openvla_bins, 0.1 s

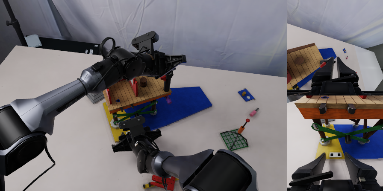R -40 132 781, -27 -18 95, 94 -28 21, 57. L 81 -89 683, 57 -6 82, 80 -17 -57, 9. Camera 734, 0 -61 -79

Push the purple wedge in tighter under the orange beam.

128 128 129 128 128 128 148 128 127 127 129 128 128 22
